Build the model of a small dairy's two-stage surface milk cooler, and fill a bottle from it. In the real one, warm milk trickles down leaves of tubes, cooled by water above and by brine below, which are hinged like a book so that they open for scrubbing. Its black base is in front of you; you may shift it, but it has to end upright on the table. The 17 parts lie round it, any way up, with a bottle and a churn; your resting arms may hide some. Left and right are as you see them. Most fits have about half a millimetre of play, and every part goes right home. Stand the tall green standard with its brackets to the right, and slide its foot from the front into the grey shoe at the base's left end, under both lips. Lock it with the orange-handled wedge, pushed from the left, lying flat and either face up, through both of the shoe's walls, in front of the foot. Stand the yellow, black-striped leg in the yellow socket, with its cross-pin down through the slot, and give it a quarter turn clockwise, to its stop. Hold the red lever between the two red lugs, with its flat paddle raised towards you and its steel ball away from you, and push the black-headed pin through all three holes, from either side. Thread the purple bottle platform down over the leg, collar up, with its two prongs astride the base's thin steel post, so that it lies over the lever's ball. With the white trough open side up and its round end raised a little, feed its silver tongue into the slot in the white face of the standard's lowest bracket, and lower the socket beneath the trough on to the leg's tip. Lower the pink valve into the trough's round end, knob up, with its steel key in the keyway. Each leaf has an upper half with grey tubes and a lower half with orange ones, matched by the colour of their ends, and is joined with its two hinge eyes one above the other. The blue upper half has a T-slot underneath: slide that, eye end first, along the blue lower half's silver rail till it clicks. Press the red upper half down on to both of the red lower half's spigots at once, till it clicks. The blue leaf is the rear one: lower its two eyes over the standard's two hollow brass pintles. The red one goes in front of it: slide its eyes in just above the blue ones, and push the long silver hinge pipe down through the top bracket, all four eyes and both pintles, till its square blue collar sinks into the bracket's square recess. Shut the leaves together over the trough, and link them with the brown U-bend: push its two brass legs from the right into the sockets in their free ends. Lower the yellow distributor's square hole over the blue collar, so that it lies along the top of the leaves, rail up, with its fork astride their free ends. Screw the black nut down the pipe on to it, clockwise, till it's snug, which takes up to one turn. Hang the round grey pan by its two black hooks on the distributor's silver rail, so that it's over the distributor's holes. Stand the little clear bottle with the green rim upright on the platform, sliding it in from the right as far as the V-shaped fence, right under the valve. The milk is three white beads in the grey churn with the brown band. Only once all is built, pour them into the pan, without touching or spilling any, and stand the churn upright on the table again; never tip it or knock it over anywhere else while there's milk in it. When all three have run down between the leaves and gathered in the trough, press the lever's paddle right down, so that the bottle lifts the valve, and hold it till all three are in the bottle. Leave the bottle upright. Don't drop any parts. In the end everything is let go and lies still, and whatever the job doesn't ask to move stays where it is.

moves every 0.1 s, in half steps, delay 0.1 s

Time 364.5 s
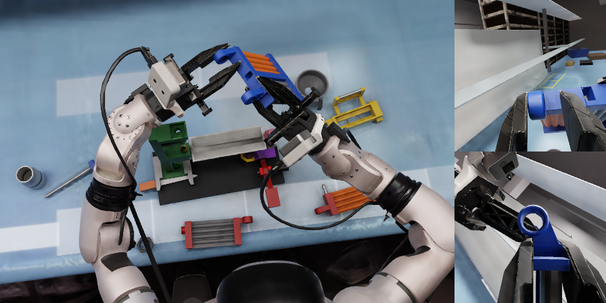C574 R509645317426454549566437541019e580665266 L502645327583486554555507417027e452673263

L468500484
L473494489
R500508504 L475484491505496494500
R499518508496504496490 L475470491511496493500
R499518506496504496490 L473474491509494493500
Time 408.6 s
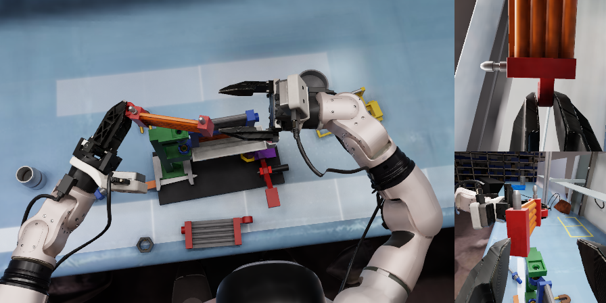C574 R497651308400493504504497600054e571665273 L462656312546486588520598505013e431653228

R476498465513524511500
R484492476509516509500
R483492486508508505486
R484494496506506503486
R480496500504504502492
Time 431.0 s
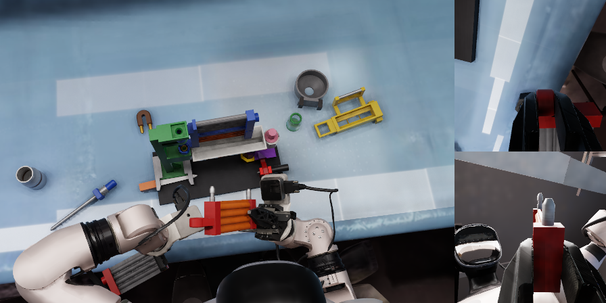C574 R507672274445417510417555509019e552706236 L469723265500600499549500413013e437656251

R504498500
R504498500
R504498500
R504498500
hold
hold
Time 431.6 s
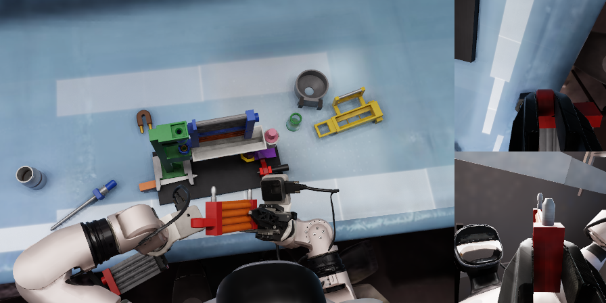C574 R507671274446416510417555509019e552706236 L469723265500600499549500413013e437656250

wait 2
L513476509502504486490
L524450519503508472490
L532430536508512463490
L538424538511516459490
L538422536511516457490
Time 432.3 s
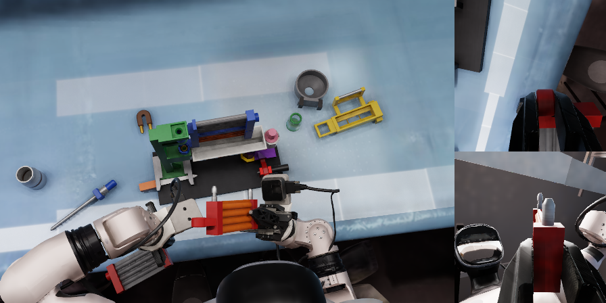C574 R507671274446416510417555509019e552706236 L473715267517599499545491411013e435652246

L538422536511516457490
L538422536509516455490
L536422540511514455490
L532422540513512455490
L530422539513512457490
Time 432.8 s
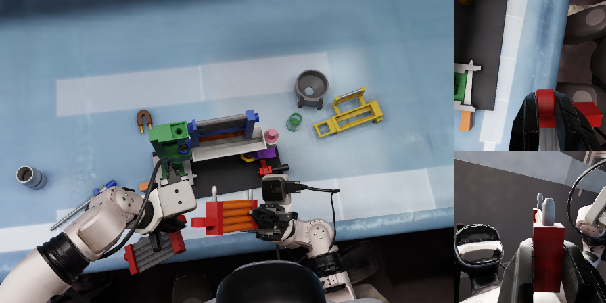C574 R507671274446416510417555509019e552706236 L481699273549587499531482407013e433649239

L528422539513512457490
L528424537513510455490
L529426533515510453490
L525428531515510451490
L523430531517510452490
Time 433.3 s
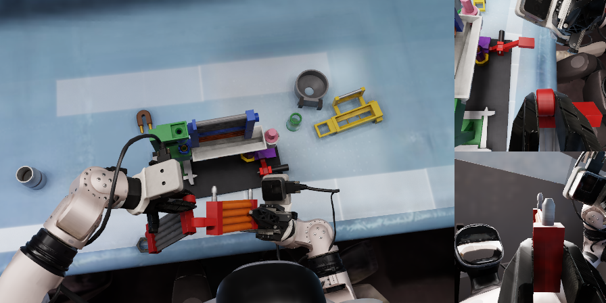C574 R507671274446416510417555509019e552706236 L486684280574567500518481404013e433649239

L521430530517508454490
L517432528517506454490
L513434528517506452490e499526512
L511436527519504452490e500530514
L511432527523504452490
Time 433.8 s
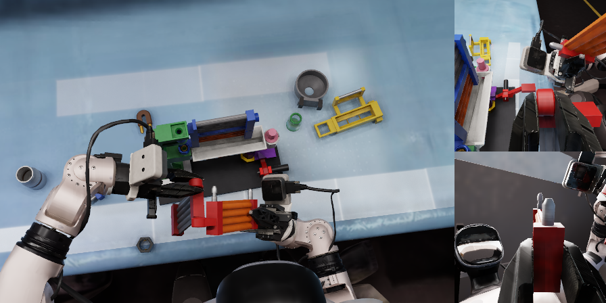C574 R507671274446416510417555509019e552706236 L490674285592538500507484402013e433652241

L509428527525504452490
L505436525523504452490
L501440524521502452490
L502440522521500454490
L500440522521500454490
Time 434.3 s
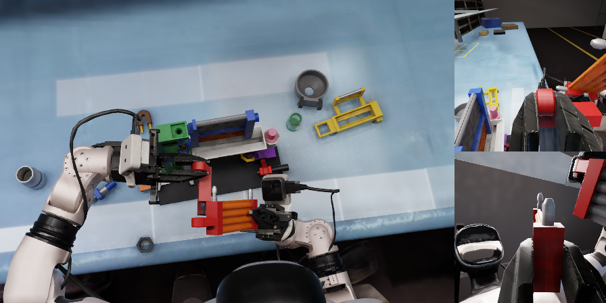C574 R507671274446416510417555509019e552706236 L492663289600505499500496400013e434659245

L500440522521500452490
L498440522521500452490
L496440522521500452490
L494442521521500454490e527548531
L494442521521500454490e533550532
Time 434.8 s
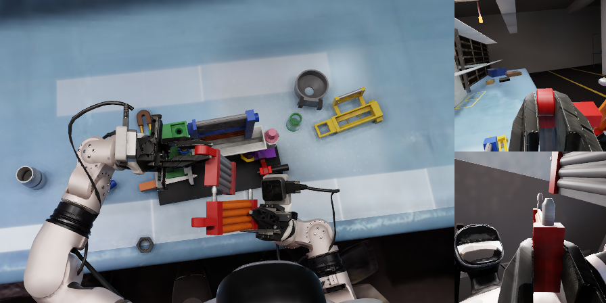C574 R507671274446416510417555509019e552706236 L494654294596471496498508400013e438666251

L492444519521498458490
L492448517520498462490
L491466511513498475490
L491476505507496487490
L494484501504496496490
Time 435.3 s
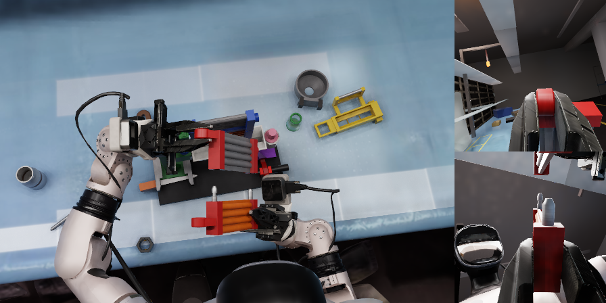C574 R507671274446416510417555509019e552706236 L494646297585448491500517402013e444674256

L496486500
L496488498
L496488498
L498488498
L500492498
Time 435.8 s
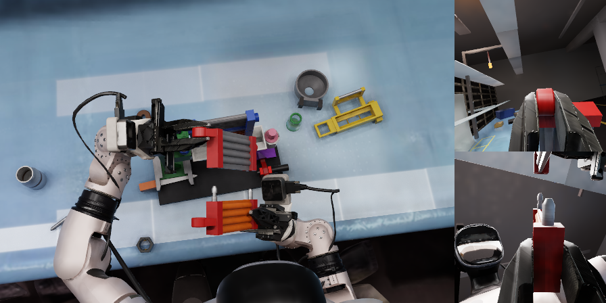C574 R507671274446416510417555509019e552706236 L493645297585448492502518402013e444674256

L500496498
hold
hold
hold
L501502494
L499504488
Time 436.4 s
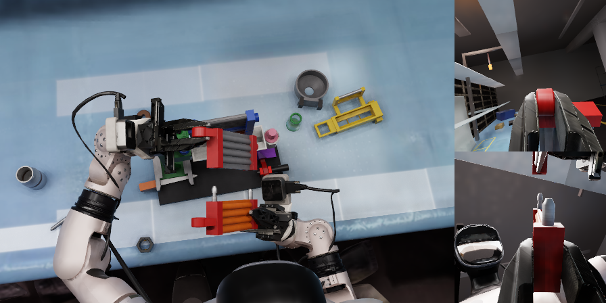C574 R507671274446416510417555509019e552706236 L493644297585447491502519402013e444674256

L500506484502502498490
L500508484
L501506488
L502506486e499520488
L502506486e500522486
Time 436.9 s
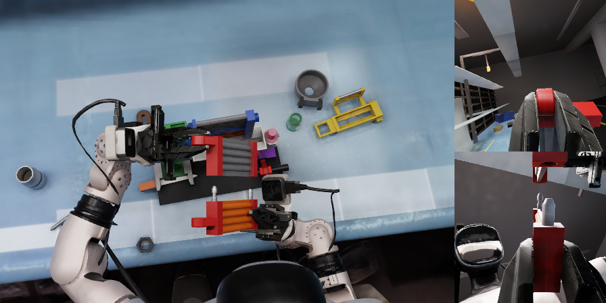C574 R507671274446416510417555509019e552706236 L493645294584446490502520402013e443675254

L504508486
L505504490
L502504496
L502506500
L502508500
